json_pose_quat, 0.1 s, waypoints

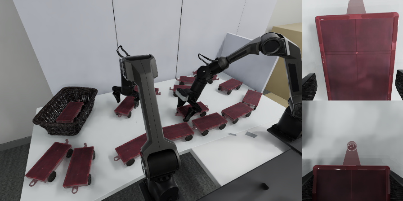R 291 29 32, 0 42 -91, 100 -3 -1, 74. L 466 265 48, 8 6 -99, -71 -70 -10, 94. Camera -229 435 569, 74 -33 -58, -41 -91 0
{"right": {"position": [0.291, 0.029, 0.032], "rotation": [0.154, -0.702, -0.679, -0.150], "gripper": 0.074}, "left": {"position": [0.466, 0.265, 0.048], "rotation": [0.044, -0.920, 0.388, -0.028], "gripper": 0.094}}

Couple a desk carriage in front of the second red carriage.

{"right": {"position": [0.291, 0.028, 0.032], "rotation": [0.155, -0.703, -0.678, -0.148], "gripper": 0.062}, "left": {"position": [0.465, 0.267, 0.031], "rotation": [0.045, -0.924, 0.380, -0.027]}}
